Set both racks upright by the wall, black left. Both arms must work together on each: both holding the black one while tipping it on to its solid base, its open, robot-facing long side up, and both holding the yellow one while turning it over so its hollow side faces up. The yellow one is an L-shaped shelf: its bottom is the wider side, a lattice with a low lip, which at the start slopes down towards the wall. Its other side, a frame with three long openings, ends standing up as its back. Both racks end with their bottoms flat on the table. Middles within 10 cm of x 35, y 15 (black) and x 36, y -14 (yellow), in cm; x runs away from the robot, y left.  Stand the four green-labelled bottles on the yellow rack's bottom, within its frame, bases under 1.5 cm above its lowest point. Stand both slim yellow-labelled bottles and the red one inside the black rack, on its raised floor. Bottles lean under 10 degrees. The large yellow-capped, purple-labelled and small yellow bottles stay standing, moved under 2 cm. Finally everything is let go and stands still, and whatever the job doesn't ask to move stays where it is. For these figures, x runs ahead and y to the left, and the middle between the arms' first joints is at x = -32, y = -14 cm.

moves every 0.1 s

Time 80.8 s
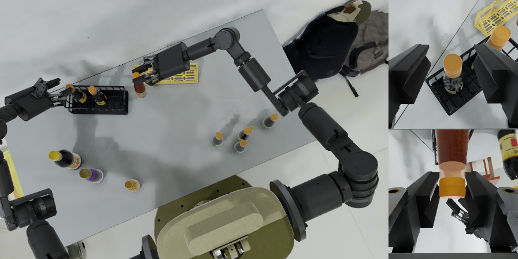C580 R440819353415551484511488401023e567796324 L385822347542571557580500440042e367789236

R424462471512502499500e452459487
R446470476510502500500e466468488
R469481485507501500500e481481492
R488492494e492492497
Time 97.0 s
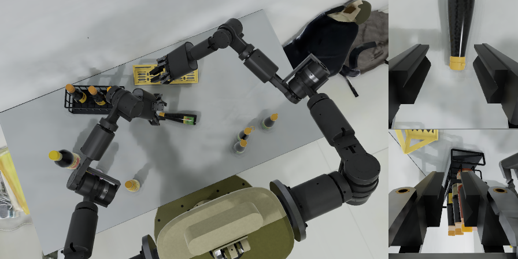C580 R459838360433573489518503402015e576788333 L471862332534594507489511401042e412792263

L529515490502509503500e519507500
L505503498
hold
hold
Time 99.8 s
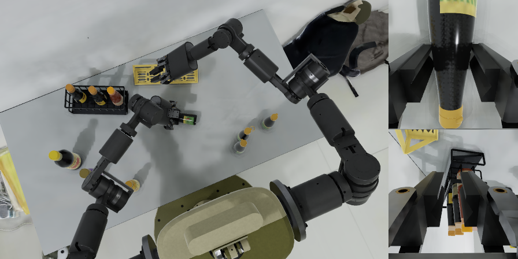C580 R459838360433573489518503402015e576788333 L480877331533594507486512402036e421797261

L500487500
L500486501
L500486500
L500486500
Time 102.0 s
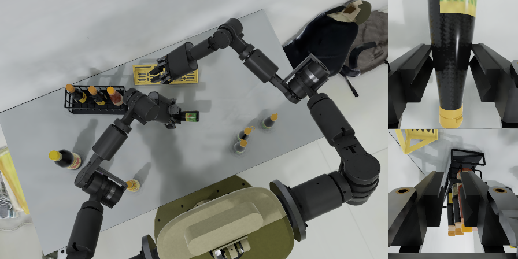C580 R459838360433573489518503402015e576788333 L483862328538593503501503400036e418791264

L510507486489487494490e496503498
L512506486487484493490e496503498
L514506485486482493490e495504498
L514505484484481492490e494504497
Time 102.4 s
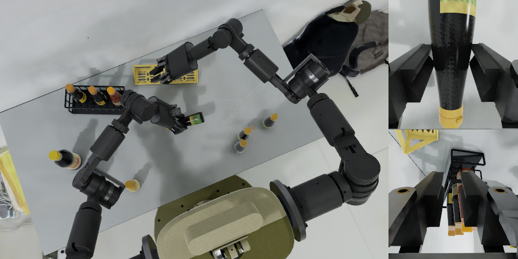C580 R459838360433573489518503402015e576788333 L488865322547588496525482405036e416792263

L514504483482480492490e494504497
L515503483481479492490e493504497
L516502484479478492490e493505497
L515501485477477492490e494505497
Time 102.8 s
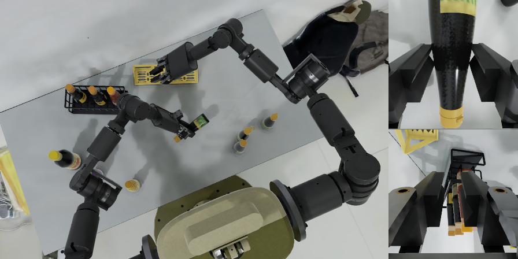C580 R459838360433573489518503402015e576788333 L495866315559579488550452428036e413794262

L515499486476476492490e492505496
L515497489475475493490e491505495
L514495491474476493490e493505496
L513494492473476493490e493505496
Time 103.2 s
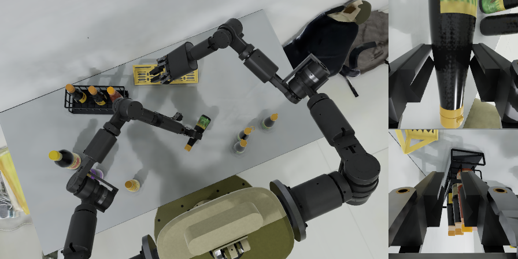C580 R459838360433573489518503402015e576788333 L501864310572567484563426474036e410796260

L512494495472476493490e492505495
L511493498472476493490e492505495
L510492500471477493490e492505495
L507492502471478493490e493504496
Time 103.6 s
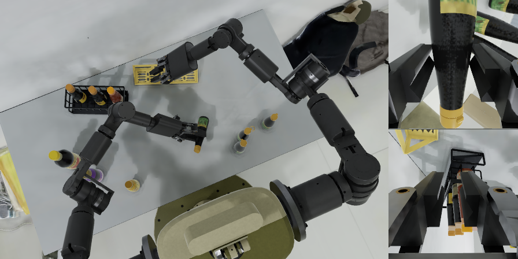C580 R459838360433573489518503402015e576788333 L505862309584553486555422531035e407798258

L506491505471478493490e492504495
L504492507471479493490e493504495
L502493508472481493490e494504496
L501493510473482493490e494504496
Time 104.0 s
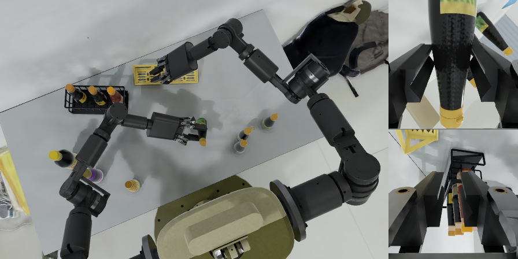C580 R459838360433573489518503402015e576788333 L507858312591540493531442575035e404800257

L499493511474483494490e494504496
L498494511476484494490e494503496
L497496511478486494490e495503496
L496496512479487494490e497503497
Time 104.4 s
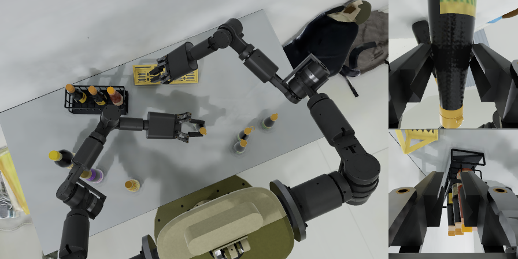C580 R459838360433573489518503402015e576788333 L506856317595531502508471595035e401801255

L496497511481489494490e497502497
L496498510484490495490e497501498
L496498509487492496490e496501498
L496498507490494496490e498501498
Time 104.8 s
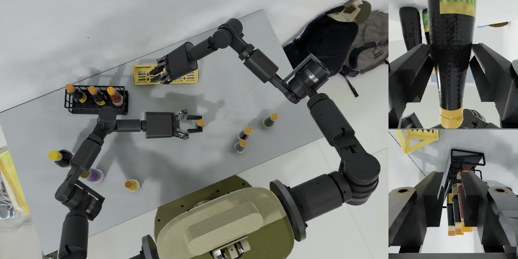C580 R459838360433573489518503402015e576788333 L504856320596526509493493600035e400802254

L497499505492495497490e498501499
L499500503495497499490e498501499
Le500500500
hold
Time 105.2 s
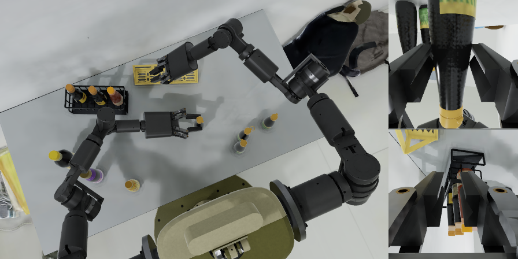C580 R459838360433573489518503402015e576788333 L504855321596525510490500599035e400802254

hold
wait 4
L499506500
L499511500
L500514500
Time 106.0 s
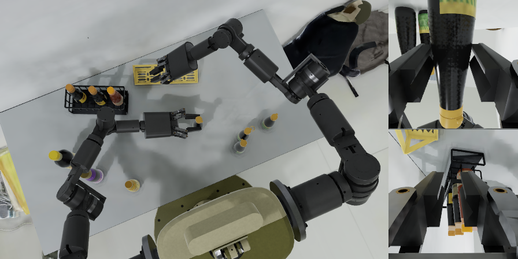C580 R459838360433573489518503402015e576788333 L503859322596526511489500599035e402803254

L501510500e515509499
L502505499e512509498
L501505499
L500503500
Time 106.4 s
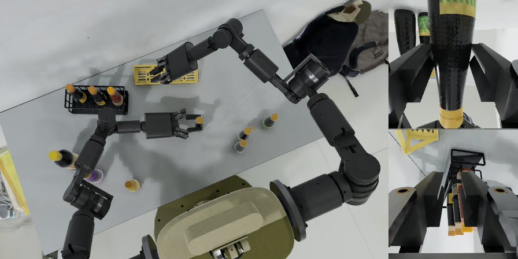C580 R459838360433573489518503402015e576788333 L504860322596524511489501599035e405805254

hold
L500500500500500500529
L500501499500501500529
L500501499500501500528
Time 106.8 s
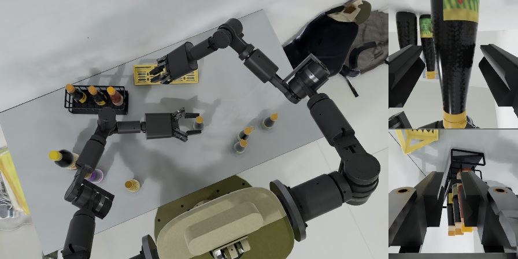C580 R459838360433573489518503402015e576788333 L504861321596524510489501599057e406805254

L501499500500500499511
hold
hold
hold
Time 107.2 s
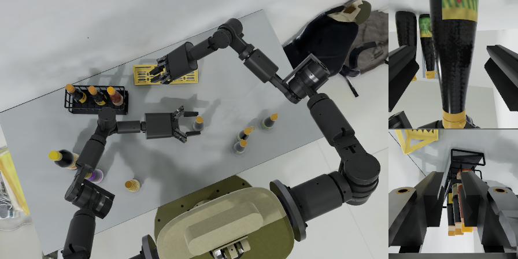C580 R459838360433573489518503402015e576788333 L504861322597524510489501599062e406804254

hold
L498495500
L495489499
L493488499e485506490
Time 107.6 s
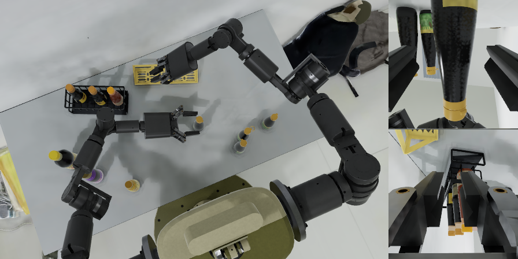C580 R459838360433573489518503402015e576788333 L503857321597524510490500599062e404805253

L493488499e487507490
L493489499
L493488500
L493488500
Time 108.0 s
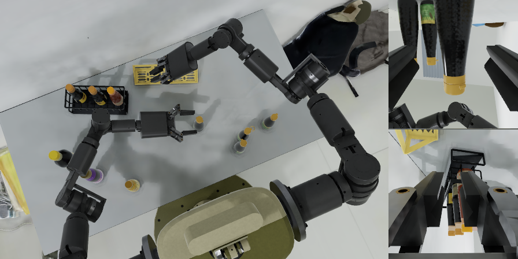C580 R459838360433573489518503402015e576788333 L500853321597524510490500599062e399806250

L493488500
L493488500
L493488500e493505493
L493488500e495506492
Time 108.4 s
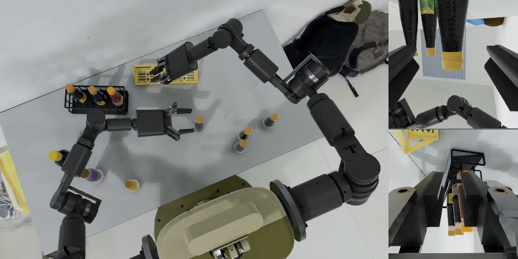C580 R459838360433573489518503402015e576788333 L498846321597523511489500599062e395806248

L494488499
L494488499
L493488499
L493487500
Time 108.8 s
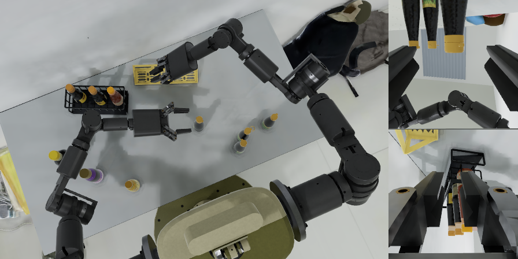C580 R459838360433573489518503402015e576788333 L495842321597524510489500599062e391805247

L494487500
L494488500
L493488500e495501496
L493487500e495501496
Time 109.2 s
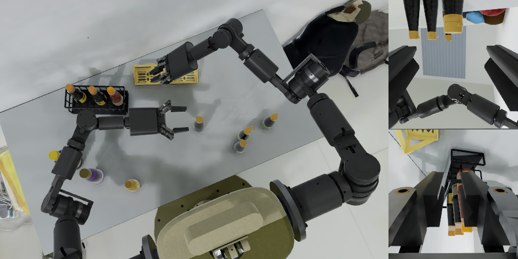C580 R459838360433573489518503402015e576788333 L493836321597523511489500599062e389804246

L494488500
L493488499
L496493500
L498499500
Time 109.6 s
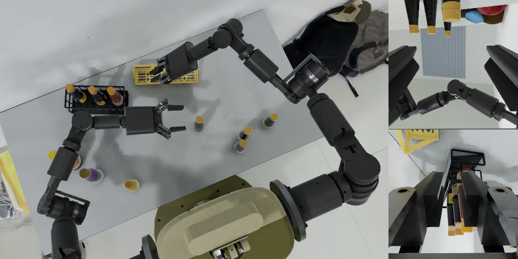C580 R459838360433573489518503402015e576788333 L490832321597524511489500599062e386803245

hold
hold
R500500500500500500540 L495497499
R500500500500500500540 L490494496
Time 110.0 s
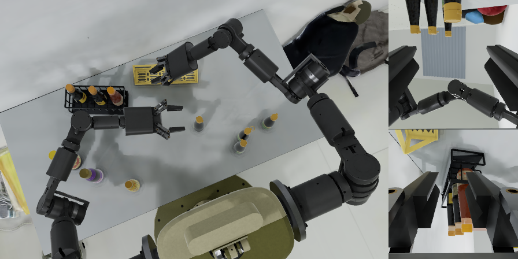C580 R459838360433573489518503402035e576788333 L489832320596524511489500599062e385803244

R500500500500500500529 L488494495
R500500500500500500510 L488494495
L488494495
L488494495
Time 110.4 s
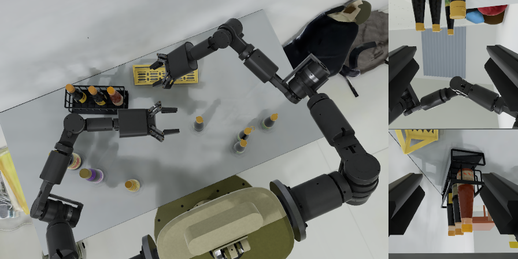C580 R459838360433573489518503402054e576788333 L484829318597524510489500599062e381802242

L492496497
L492496497
L489495495
L488494495
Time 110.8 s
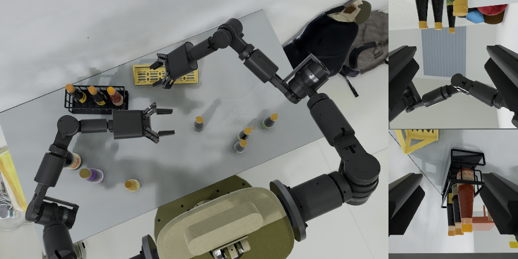C580 R459838360433573489518503402054e576788333 L480827316596524510489500599062e378801240

L488494495
L489494496
L490495496
L491495496
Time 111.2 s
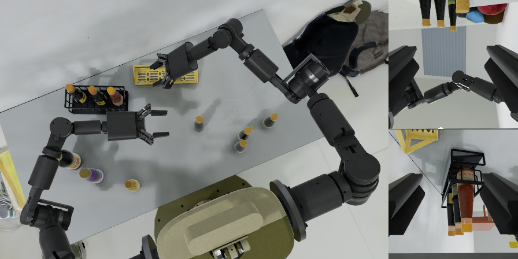C580 R459838360433573489518503402054e576788333 L476825314596524510489500599062e375800238

L492496497
L493496497
L493497497
L494497498
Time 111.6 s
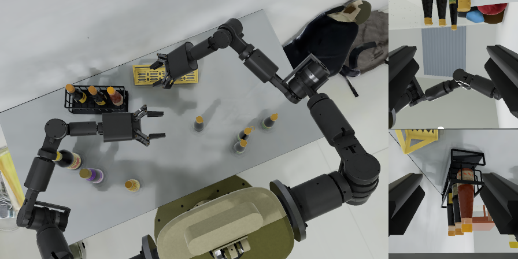C580 R459838360433573489518503402054e576788333 L473823313596524510489500599062e373799236

L495497498
L495497498
L495498499
L496498499
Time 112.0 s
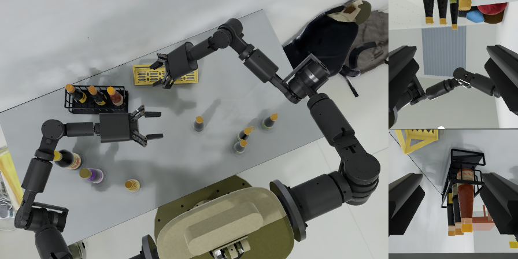C580 R459838360433573489518503402054e576788333 L471822312596524510489500599062e372799235

L496498498
L497498498
L497499499
L497499499
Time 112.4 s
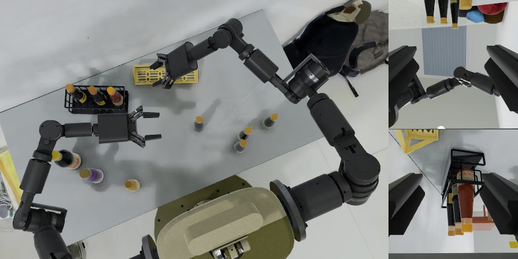C580 R459838360433573489518503402054e576788333 L470822312596524510489500599062e371798235

L497499499
L498499500
L498499500
L498498499
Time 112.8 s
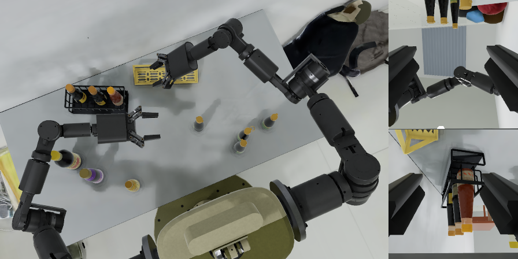C580 R459838360433573489518503402054e576788333 L469821311596524510489500599062e370798234

L498499499
L498499499
L497499499
L497499499
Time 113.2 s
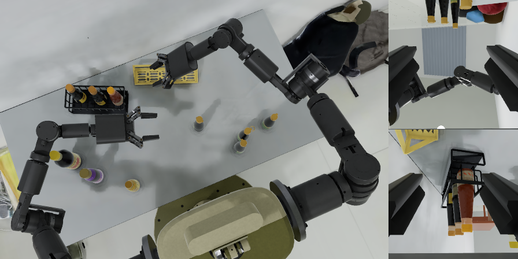C580 R459838360433573489518503402054e576788333 L468821311596524510489500599062e370798234

L498499499
L498499499
hold
hold
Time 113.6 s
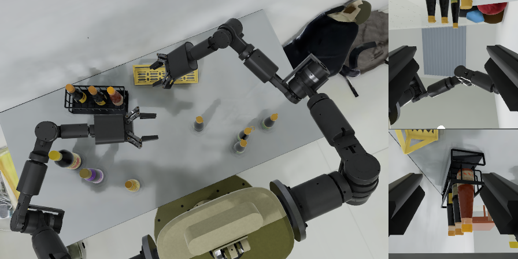C580 R459838360433573489518503402054e577788333 L468821311596524511489500599062e369798233

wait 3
R505502499500498500500e505502501
R519507494500494501500e518507504
R537513485499489502500e535513507
R554518476498484502500e548516507
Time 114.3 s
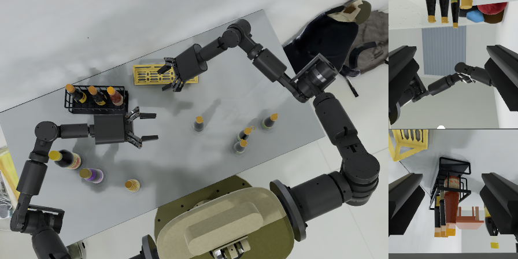C580 R470842356433572481531503405054e586791334 L468820311597524511489500599062e369798233

R566518466497481503500e556516505
R572515457496480504500e561514502
R572511452495480505500e560510498
R565506454494482505500e553505496
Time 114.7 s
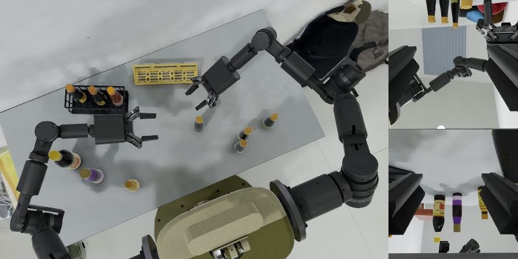C580 R498847337438566457558502419054e609796335 L468820311597524511489500599062e369798233

R553501462494487504500e541502495
R532499476496492503500e526501496
R513500491498497501500e510500498
R502500498
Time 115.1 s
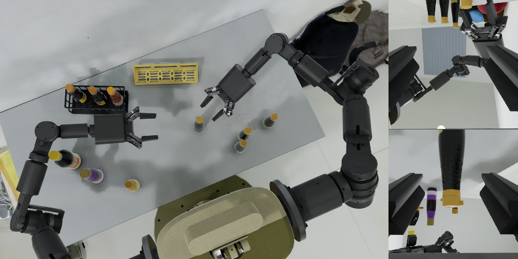C580 R510847328441562448566501425054e619797334 L468820311597524511489500599062e369798233

hold
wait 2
R497504498
R494509495
R493510493
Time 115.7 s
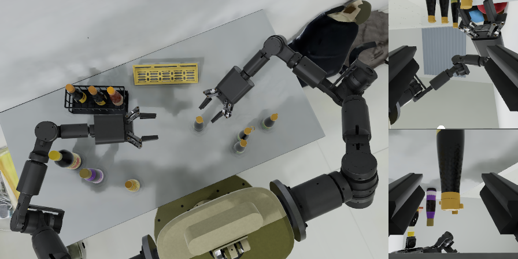C580 R508849327441561448566500425054e618798333 L468820311597524511489500599062e369798233

R493510493
R492511494
R492511494
R495507496
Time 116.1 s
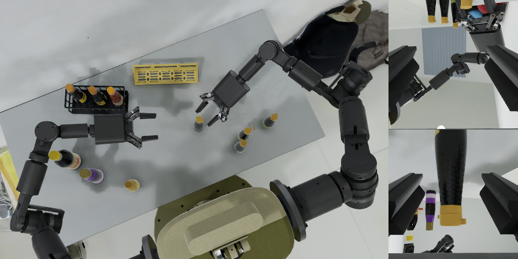C580 R505853324441561448566500425054e616800332 L468820311597524511489500599062e369798233

R495507496
R494509494
R493510493
R493509494
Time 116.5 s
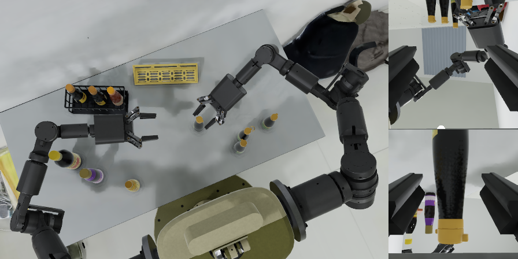C580 R503857322441561448566500425054e614802331 L468820311597524511489500599062e369798233

R494508495
R495508495
R495507496
R496505497
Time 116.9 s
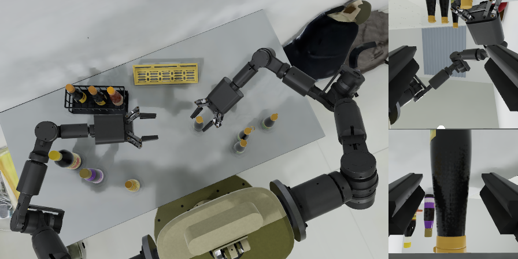C580 R501860320441561448566500425054e612804330 L468820311597524511489500599062e369798233

R498503498
hold
R500500500501500501460
R500500500501500501460
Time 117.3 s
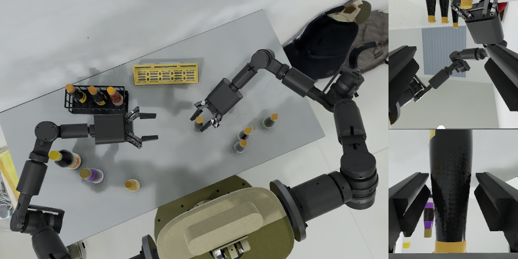C580 R500860320440561448566501425039e612804330 L468820311597524511489500599062e369798233

R500500500500500500460
R500500500500500500467
R500500500500500500467
R500500500500500500467
R500494500
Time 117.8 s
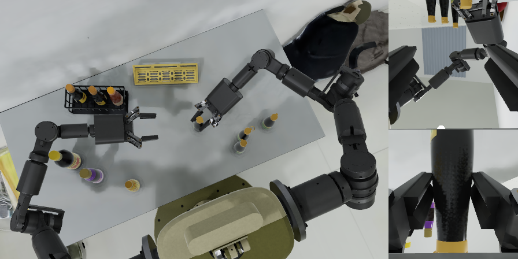C580 R500860320440561448566501425034e612804330 L468820311597524511489500599062e369798233

R500488500
R500486500
R500485500
R500485500
